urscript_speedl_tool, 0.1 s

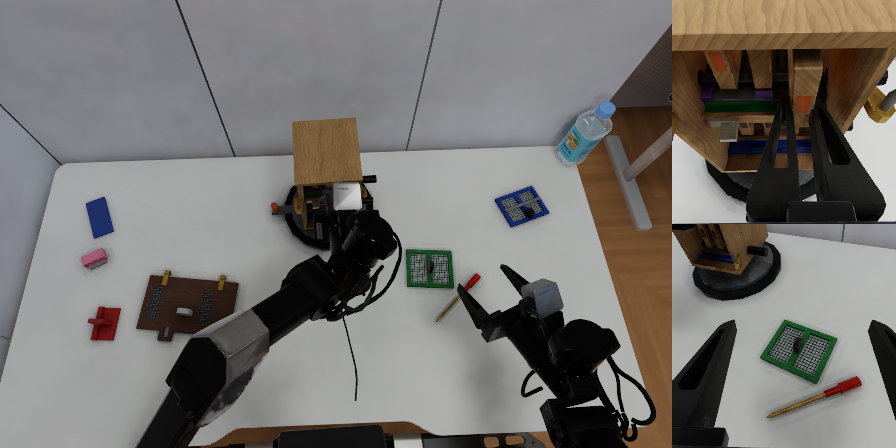R 236 701 224, -43 26 86, 90 10 42, 83. L 8 713 385, -6 35 93, 100 0 7, 12. Camera 879, -1 91 42, 100 1 0

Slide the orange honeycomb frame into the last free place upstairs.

speedl(in_tool([0.000, 0.000, 0.000, 0.00, 0.00, 0.00]), a=5) # right
rq_move(36) # right
speedl(in_tool([0.008, 0.003, 0.020, 0.00, 0.00, 0.00]), a=5) # left
rq_move(255) # left
